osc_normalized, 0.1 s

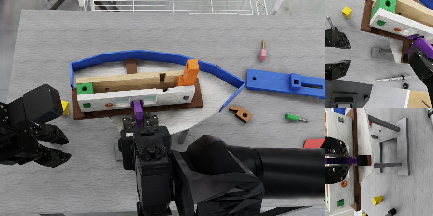R 418 -19 214, 68 5 -73, -8 100 0, 12. L 372 134 168, 11 -44 -89, -97 -24 -1, 24. Camera 153 3 867, 40 -10 -91, -6 -99 8

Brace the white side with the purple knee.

[-0.003, 0.002, 0.000, -0.011, 0.046, 0.003, 1.00, 0.000, 0.000, 0.000, 0.000, 0.000, 0.000, 0.53]
